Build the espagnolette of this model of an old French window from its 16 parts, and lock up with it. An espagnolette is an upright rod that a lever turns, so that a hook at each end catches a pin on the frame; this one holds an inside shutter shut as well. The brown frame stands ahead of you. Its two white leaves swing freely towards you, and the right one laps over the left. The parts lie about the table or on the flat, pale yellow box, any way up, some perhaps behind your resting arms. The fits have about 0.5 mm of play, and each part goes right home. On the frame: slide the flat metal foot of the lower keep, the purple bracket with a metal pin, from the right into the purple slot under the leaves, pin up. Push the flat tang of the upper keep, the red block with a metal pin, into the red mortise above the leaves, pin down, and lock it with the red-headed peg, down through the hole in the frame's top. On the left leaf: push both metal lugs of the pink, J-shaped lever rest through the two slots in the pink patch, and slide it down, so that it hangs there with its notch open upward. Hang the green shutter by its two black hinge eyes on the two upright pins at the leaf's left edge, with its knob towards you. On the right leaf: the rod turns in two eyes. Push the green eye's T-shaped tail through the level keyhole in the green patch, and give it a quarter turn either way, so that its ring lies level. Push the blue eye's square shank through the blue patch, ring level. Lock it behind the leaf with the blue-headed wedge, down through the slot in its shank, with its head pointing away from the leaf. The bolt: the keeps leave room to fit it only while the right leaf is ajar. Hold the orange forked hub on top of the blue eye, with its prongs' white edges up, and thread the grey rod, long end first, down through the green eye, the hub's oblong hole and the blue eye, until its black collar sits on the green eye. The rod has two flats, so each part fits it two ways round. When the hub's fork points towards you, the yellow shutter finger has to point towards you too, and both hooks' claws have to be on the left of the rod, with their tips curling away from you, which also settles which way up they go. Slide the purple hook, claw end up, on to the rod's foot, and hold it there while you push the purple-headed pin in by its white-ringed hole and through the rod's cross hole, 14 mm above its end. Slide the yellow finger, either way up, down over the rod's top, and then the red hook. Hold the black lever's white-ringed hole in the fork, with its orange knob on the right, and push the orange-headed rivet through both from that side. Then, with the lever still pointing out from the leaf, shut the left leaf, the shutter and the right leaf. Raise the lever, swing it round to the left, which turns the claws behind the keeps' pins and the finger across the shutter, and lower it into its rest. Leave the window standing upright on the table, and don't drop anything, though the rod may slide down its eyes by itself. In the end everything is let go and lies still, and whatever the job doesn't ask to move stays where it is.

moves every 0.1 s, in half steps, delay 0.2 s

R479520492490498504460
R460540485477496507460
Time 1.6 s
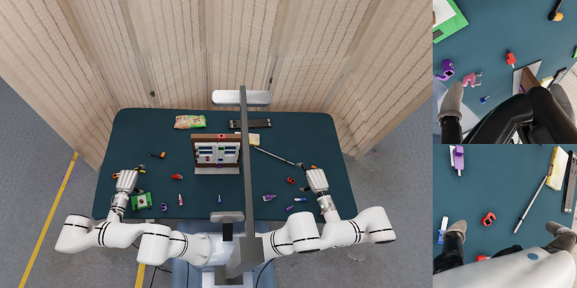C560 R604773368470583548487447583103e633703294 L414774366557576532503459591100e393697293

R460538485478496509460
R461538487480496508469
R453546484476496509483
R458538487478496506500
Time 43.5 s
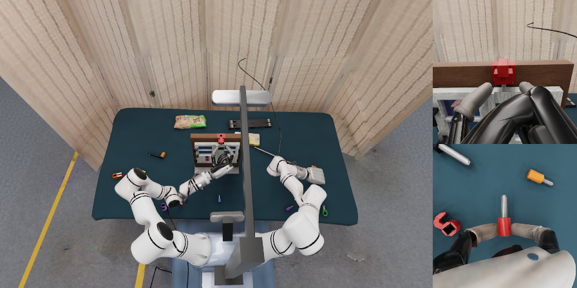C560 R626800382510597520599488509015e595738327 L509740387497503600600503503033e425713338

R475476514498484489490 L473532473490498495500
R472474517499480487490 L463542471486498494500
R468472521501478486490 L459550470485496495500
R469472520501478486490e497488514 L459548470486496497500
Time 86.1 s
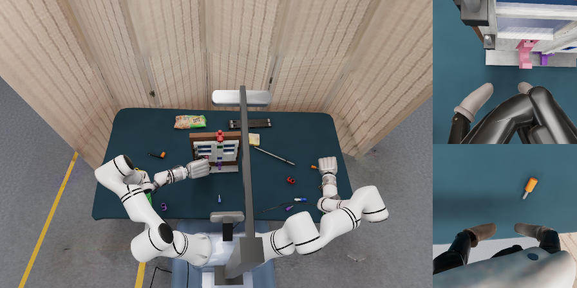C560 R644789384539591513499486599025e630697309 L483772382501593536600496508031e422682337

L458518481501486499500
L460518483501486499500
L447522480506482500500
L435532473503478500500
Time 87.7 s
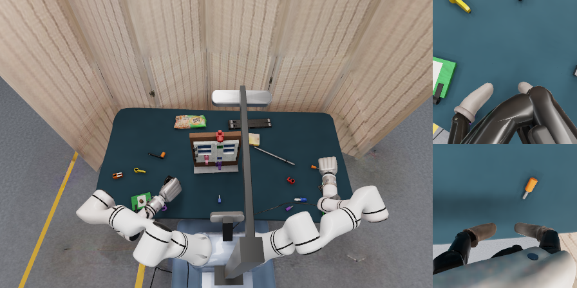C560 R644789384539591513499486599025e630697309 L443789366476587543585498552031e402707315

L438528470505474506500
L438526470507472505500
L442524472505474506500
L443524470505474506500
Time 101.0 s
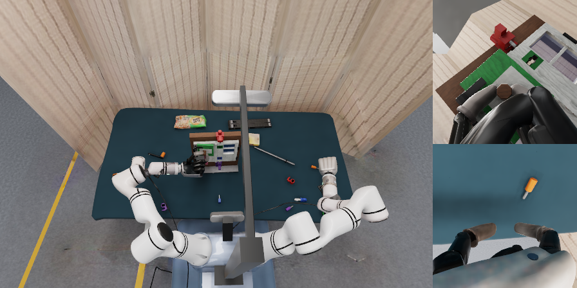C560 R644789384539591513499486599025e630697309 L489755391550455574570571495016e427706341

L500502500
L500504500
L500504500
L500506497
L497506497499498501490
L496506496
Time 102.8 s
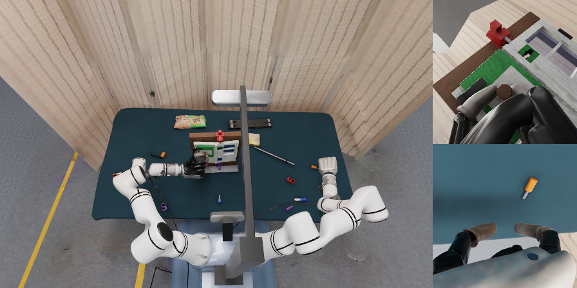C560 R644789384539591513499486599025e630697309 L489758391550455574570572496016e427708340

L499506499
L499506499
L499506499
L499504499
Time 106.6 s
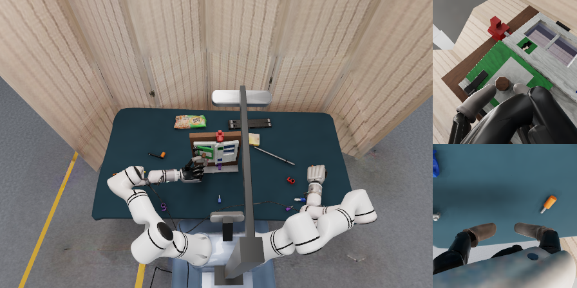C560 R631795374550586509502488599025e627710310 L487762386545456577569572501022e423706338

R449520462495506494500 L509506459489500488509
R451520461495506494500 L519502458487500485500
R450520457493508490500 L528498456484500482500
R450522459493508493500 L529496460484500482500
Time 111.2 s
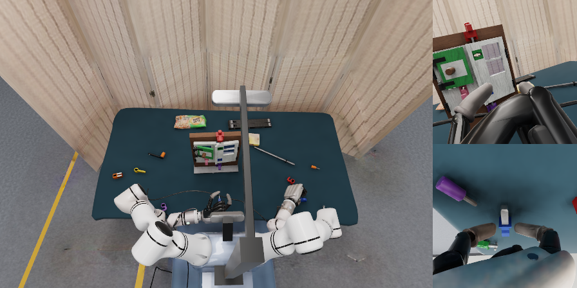C560 R611809353562578492513500599025e611741303 L510764344532487594593524472032e423727330

R509512498
R509512498
R507512499500500500492
R504512499500500500492
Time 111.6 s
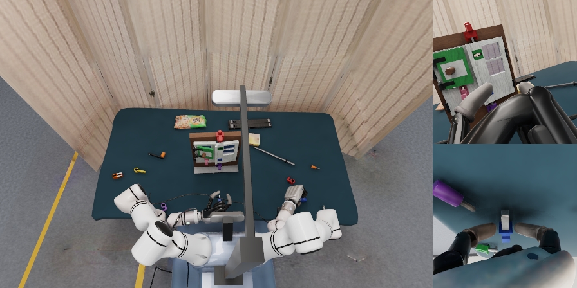C560 R612812353562578492513500599025e611741303 L510764344532487594593524472032e423727330

R501508499500500500493
R501506499
R501502499500500500485
R501502499500500500487
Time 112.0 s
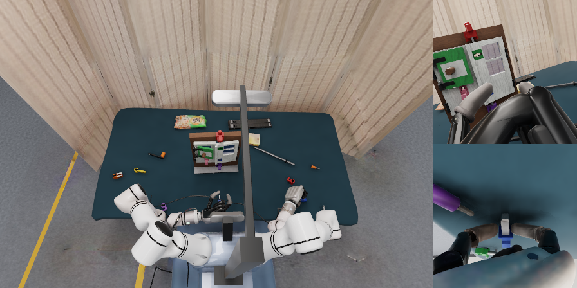C560 R613814353562578492513500599015e611742302 L510764344532487594593524472032e423727330

R500500500500500500494
R500500500500500497494
R501500499500500497494
hold
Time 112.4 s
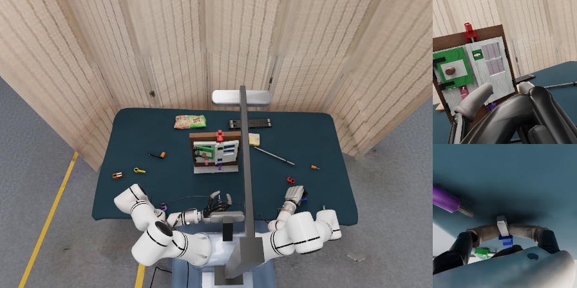C560 R613814353562578492513500599009e611742302 L510764344532487594593524472032e423727330

hold
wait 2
R493470504500502506494 L500500500500498500500
R483442505497504511494 L499500501
R491454508500504508494
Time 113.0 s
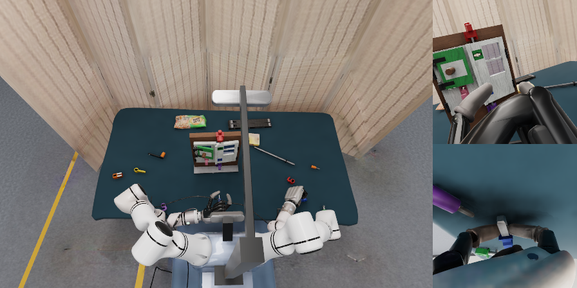C560 R612813352562578491514500599009e611742302 L510764344532487594593524472032e423727330

R477480507496510517494
R456490508492516527494
R444486516491516532494
R446486512491516532494
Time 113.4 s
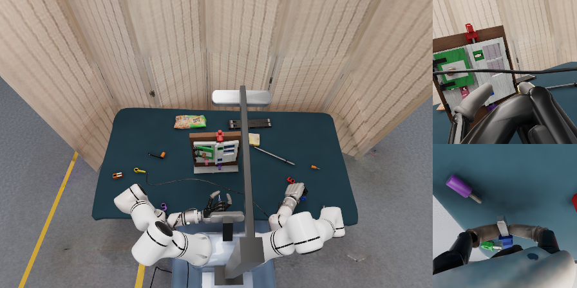C560 R608806353553584486519505598009e614738304 L510763344531487594593524473032e423727330

R444484510493516534494
R444484510493516534494
R443482509490516533494
R442480507490516533494
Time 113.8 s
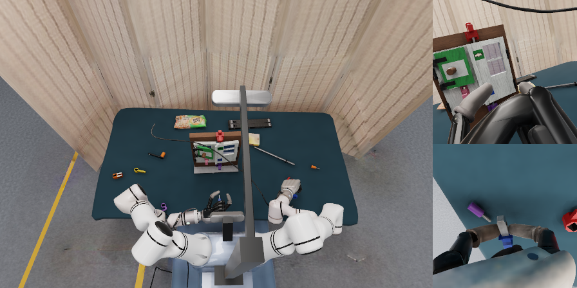C560 R595803356526593474529518594009e613738308 L510764344531487594593524473032e423727329

R439478507491516535494
R439478504493516534494
R439476504493516534494
R439476504491514535494
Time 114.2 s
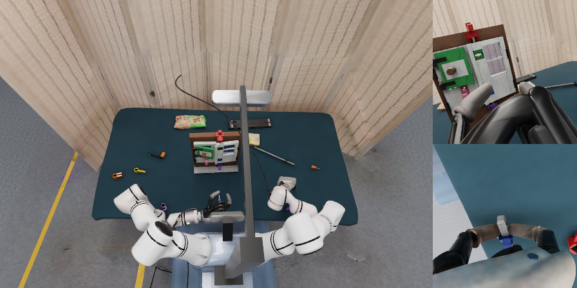C560 R584799357500594467534531589009e611739310 L510764344531487594593524473032e423727329

R439472504491514535494
R438472503490516533494
R438470503490516533494
R439470501491516532494e495492521
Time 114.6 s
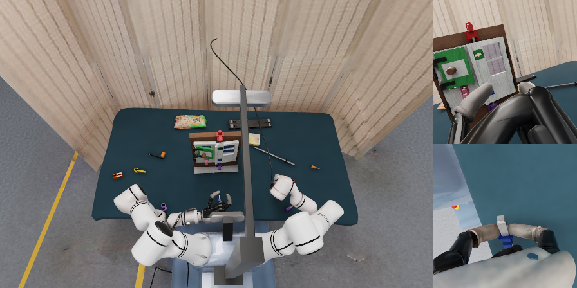C560 R573794357477590463534543583009e608739313 L510764344531487594593524473032e423727329

R439468501491516532494e499488520
R441466500491514532494
R439466501490514533494
R438466500490514533494
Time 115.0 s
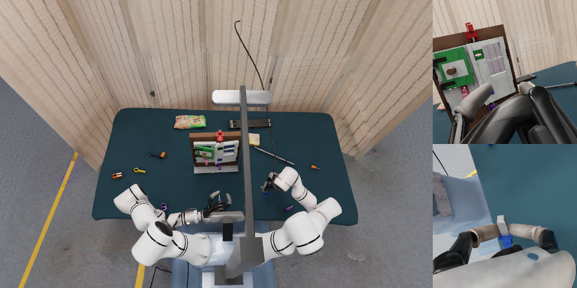C560 R561788358452579461532557576009e606739316 L510764344531487594593524473032e423727329

R436464501489516532494e502490514
R438464500489516532494e505484514
R441462500490514531494
R439460501489516532494
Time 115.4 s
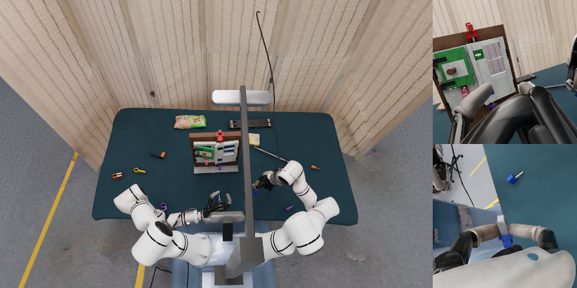C560 R548781358431562463526569567009e604739318 L510764344531487594593524473032e423727329

R438460500489514532494
R438460500489514532494e500498503
R438460500486516532494e504494504
R442460501487514531494
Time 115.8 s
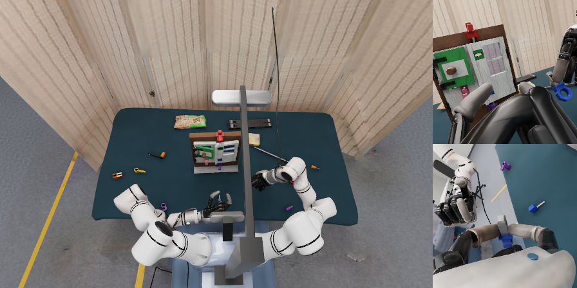C560 R536773358415541468517579558009e602740319 L510764344531487594593524473032e423727329

R463474501492508518494
R467478500494506517494
R466476501492508518494
R463474501492508518494e501500499
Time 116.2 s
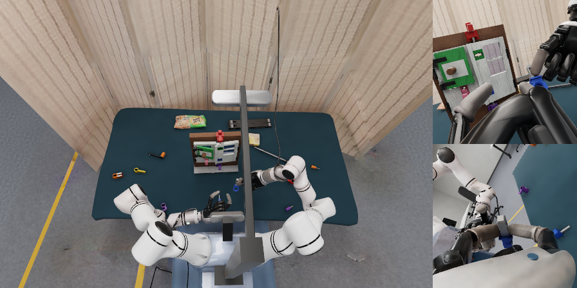C560 R526767358406523474507586551009e601740320 L510764344531487594593524473032e423727329

R477482502495506513494e511492501
R482486501498504510494
R484488501495504510494
R482488498495502510494
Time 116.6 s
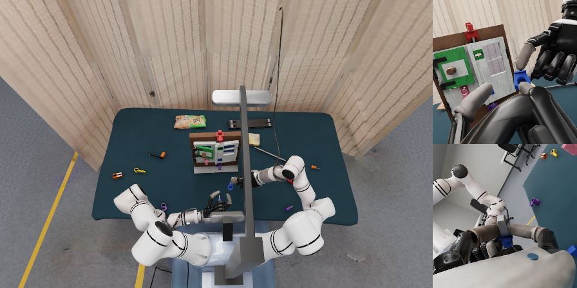C560 R520763359403512479501589546009e601741319 L510764344531487594593524473032e423727329

R484488501497504508494
R487488501498504507494e510492502
R487490501497502506494e513490502
R492492500498502504494
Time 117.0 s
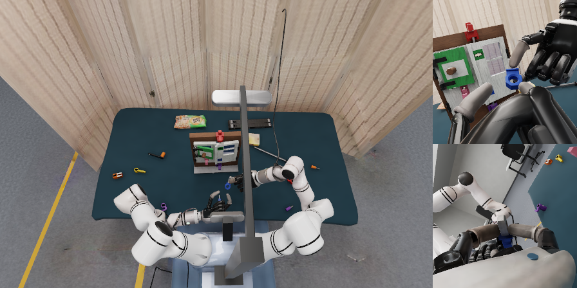C560 R517761358402506481497590544009e600742319 L510764344531487594593524473032e423727329

R489492499497502506494
R492494500
R496496501
R499496501e508494500
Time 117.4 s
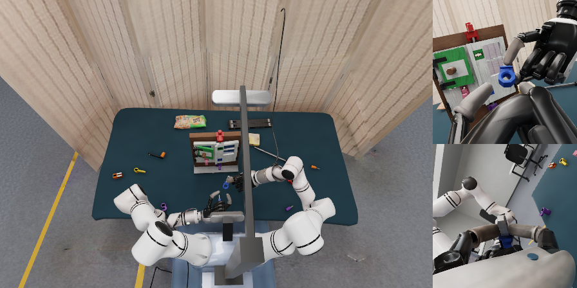C560 R515760358402502482494591542009e601741319 L510764344531487594593524473032e423727329

Re510494499
hold
hold
hold
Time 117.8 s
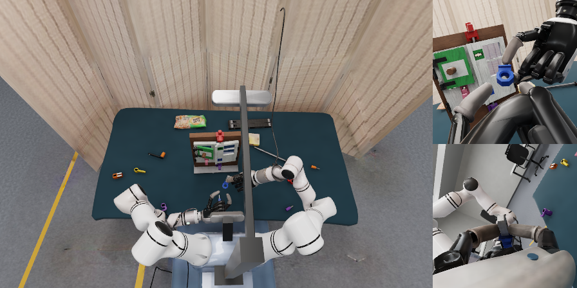C560 R515759359402502482494591542009e602740319 L510764344531487594593524473033e423727329

L505500514502502496500
L509500524506504492500
L510494526509504489500
L508494517506504492500
L508494515503504494500
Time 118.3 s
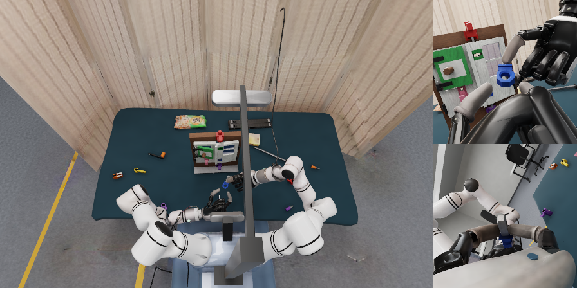C560 R515759359402502482494591542009e602740319 L511764347532485594594521472033e425728330

L508494512
L508492512
L505492512
L505494514
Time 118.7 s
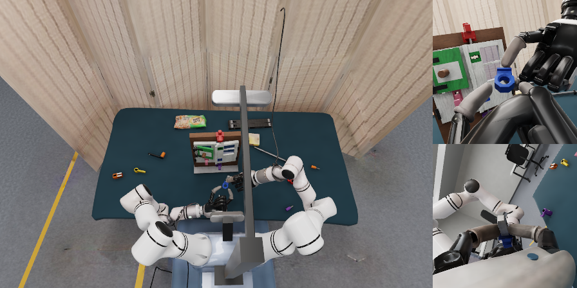C560 R515759359402502482494591542009e602740319 L512764350533482593593519470033e428730331

L503496516
L502496509503498500465
L501498504503500500465
L501498501500500500480
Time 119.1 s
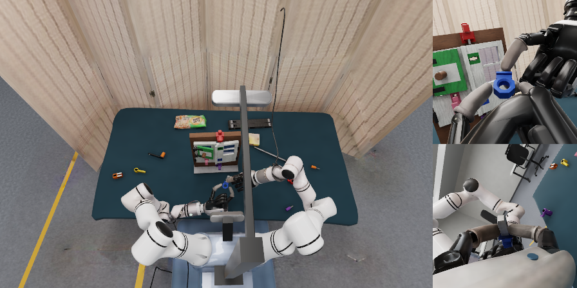C560 R515759359402502482494591542009e602740319 L513763352533482593594519470028e429729331

L500498500500500500480
L500498500500500500480
hold
hold
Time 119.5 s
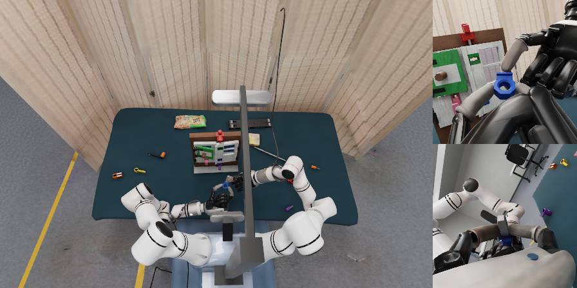C560 R515759359402502482494591542009e602740319 L513763353533482593594519470024e429729331

hold
hold
R500500500501500501514
R500500500501500501514
R500500500500500500510
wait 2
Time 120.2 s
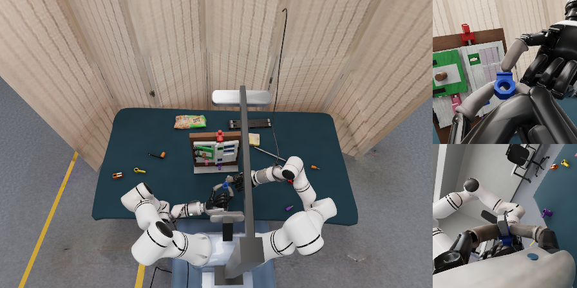C560 R515759359402501482493590542013e602740319 L513763353533482593594519470024e429729332

hold
R514500503
R529500506
R524500505
R521500505
R522500504
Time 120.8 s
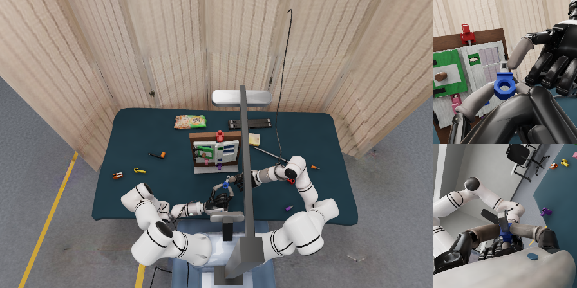C560 R518759359402502482494590542013e604739318 L513763353533482593594519470024e429729332

R525502507
R520500504
R517500504
R517500504
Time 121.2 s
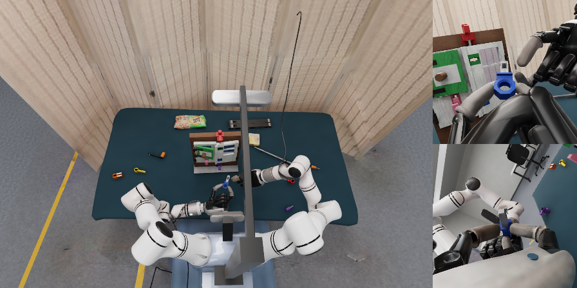C560 R522759360402501482493590542013e606739317 L513763353533482593594519470024e429729332

R517500504
R517500504
R513502502
R507502502
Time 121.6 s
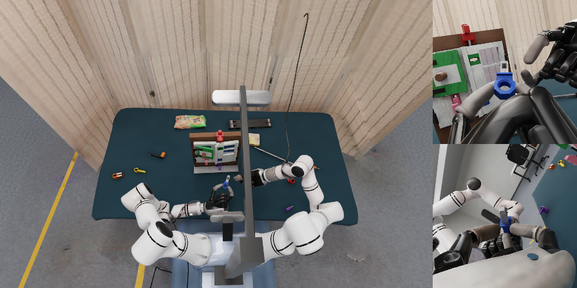C560 R525759360402501482493590542013e607738316 L513763353533482593594519470024e429729332

hold
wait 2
R527514497498504489507 L499510514493492498490
R553528495497506479507 L499518528485486498490
R565536495496504474505 L497526535480482496490
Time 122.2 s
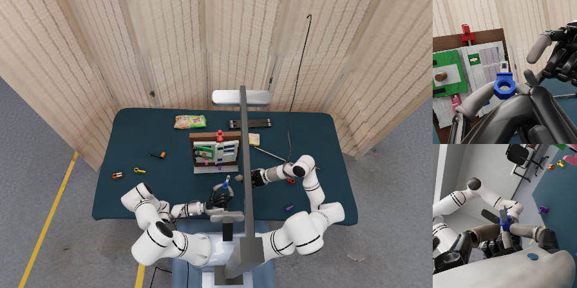C560 R528760360402504483496591541015e609737315 L513763354531483593594518472024e429730331

R567536493494506476500 L497526535480482496490
R567536493494506476500 L497526535480482496490
R566536492494506473500 L496526534480482496490
R564534493494506473500 L496526534480482496490
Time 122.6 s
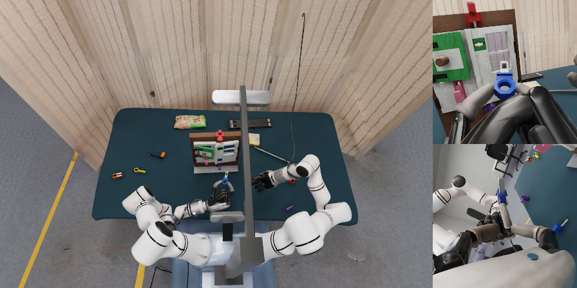C560 R539766359403518486512592538016e613734314 L513767360521493598597513480024e429732329

R566532492496504474500 L496528534480482496490
R566532492496506474500 L497528535480482496490
R566534492496506474500 L497528532480484496490
R566534492494504476500e523470495 L496528534480484496490
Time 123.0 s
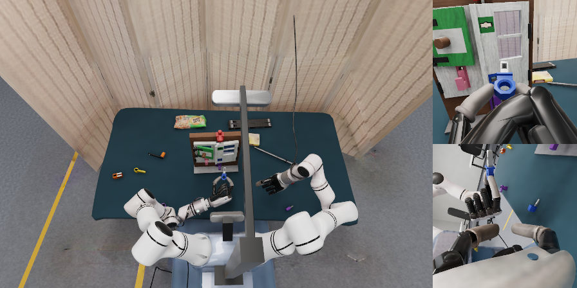C560 R552773358407535489530589534016e616730314 L512772367509506599599508491024e430735327

R568532492494506476500e523468495 L496528534480482496490
R540518496497504484500 L496518520487488498490
R541520495497502484500 L498518518487490498490
R554526494495504480500 L496524525483486496490
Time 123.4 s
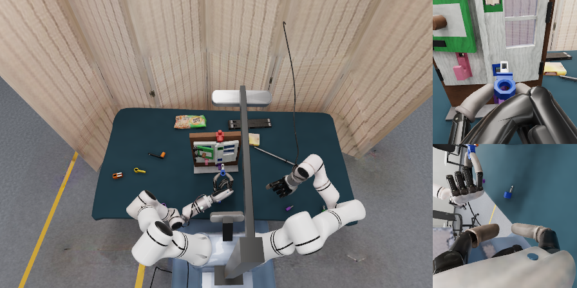C560 R565779357414550491545584529016e620725313 L511776374498518598600505501024e431737326

R568530492496506474500 L496526531482484495490
R544520495497504484500e513478499 L498518518489490497490
R544520495497502484500e513476499 L497514514490492498490
R557526494495504480500 L498516515490492498490
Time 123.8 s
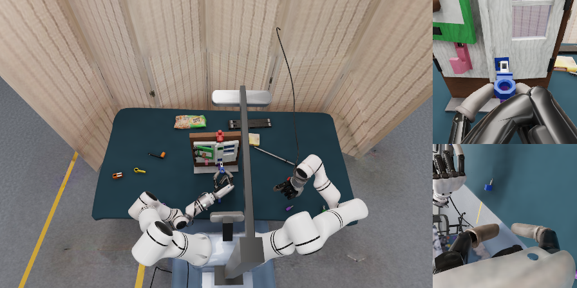C560 R575783355421560491557578526016e621723312 L511780379490528596600502509024e432738325

R567530493495506477500 L496516517489492497490
R544520495497504484500 L498512510493494498490
R544520492497502484500 L500506503
R557524491497502479500 L501506499
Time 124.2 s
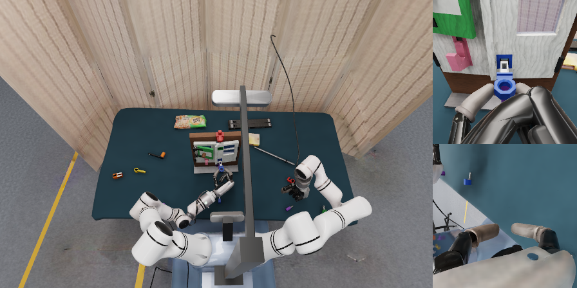C560 R587788354430571492568570522016e623720312 L510782382486534593599501515024e433739325

R570526491496504474500e505482506 L500506500
R544518495497504484500e505482506 L499504501
R543516496497502484500 L500504500
R554520494495504477500 L500504500
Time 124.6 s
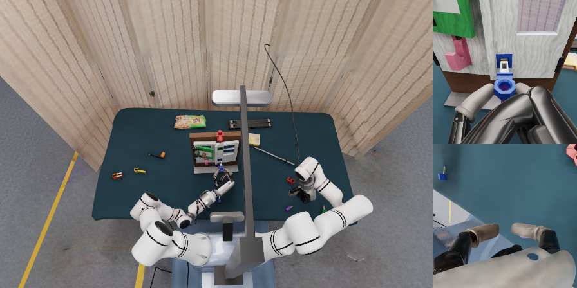C560 R598793352440579491577561518016e624718312 L510782382485534593599501515024e433739325

R567522490494506473500 L499504499
R566522489494504476500 L499504499
R567522488493504474500 L500504500
R559518490494504476500 L500504500
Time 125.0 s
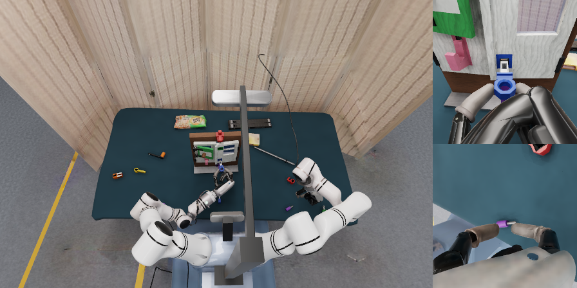C560 R609797351452587490586549513016e623717314 L510782382485534593599501515024e433739325

R557516489496504474500 L499504499
R564516485494506470500 L499504499
R550514487494504476500e491498519 L499504499
R546512488494504476500e489498521 L499504501
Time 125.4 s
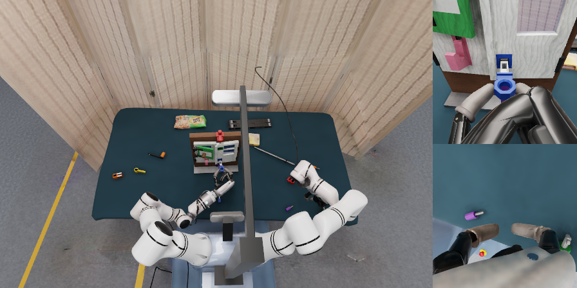C560 R622800348468594488594533508016e622719315 L510782382485534593599501515024e433739325

R550510487494504476500 L499504501
R545510487494504478500 L497504500
R536510489497502481500
R527510491498502486500
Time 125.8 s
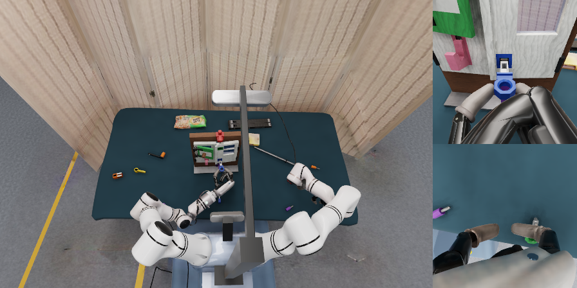C560 R634803345486598484599515502016e619720319 L510782382485534593599501515024e433739325

R523508493498502489500
R519506497498500491500
R513504496498500491500
R510504499499500493500
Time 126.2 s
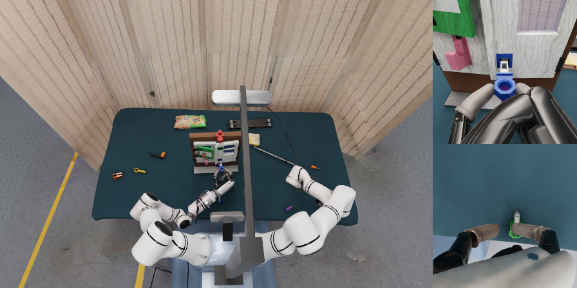C560 R639804343493598483600507500016e618722319 L510782382485534593599501515024e433739325

R510504499e494494511
R511504498500500494500e497494511
R511504498497500494500
R507504499
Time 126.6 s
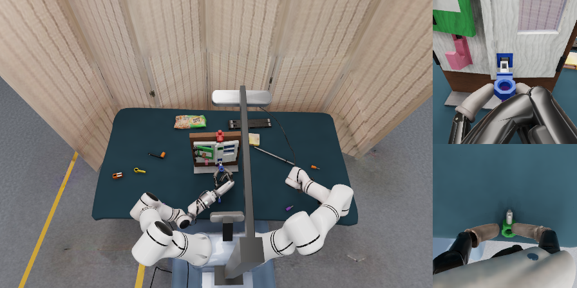C560 R641805342498598483600502499016e617722320 L510783382485534593599501515024e433739325

R501502501
hold
hold
hold
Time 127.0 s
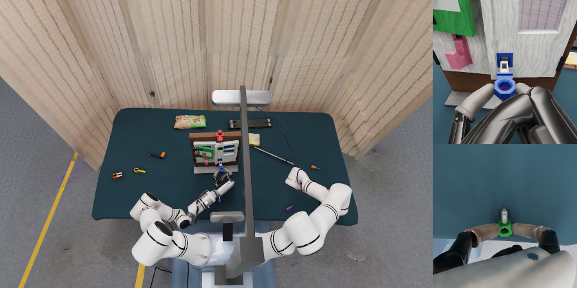C560 R642805342499598481600500499016e616722321 L510783382485534593599501515024e433739325

L497500506501506501490
L495500510501510501490
L494496511506510503490
L495494510504510502490
L497494508504510502490
L498494507504506502490
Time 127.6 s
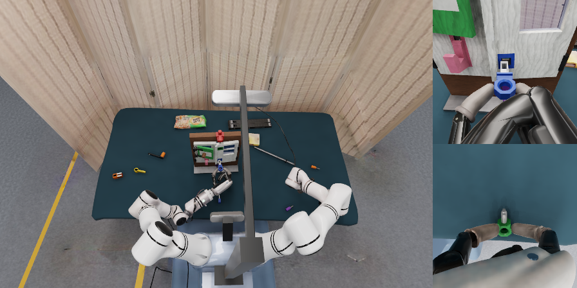C560 R643805342500598481600500499017e616722321 L509784384490534594599502510024e432737327

L503494506
L503494503
L503496503
L503496500
